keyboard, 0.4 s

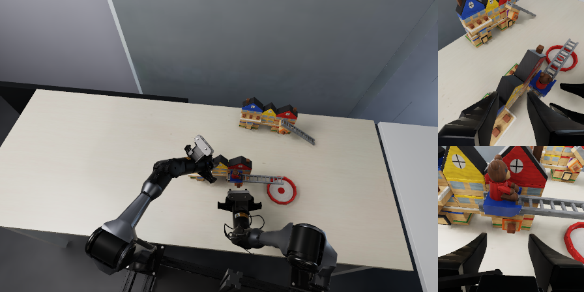R 101 962 363, 0 44 90, 100 1 -1, 56. L -4 832 437, 60 65 46, 60 2 -80, 36. Camera 1056, 2 86 51, 100 -3 0

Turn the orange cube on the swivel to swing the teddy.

R> f2 w3 i1 e1 L> x1
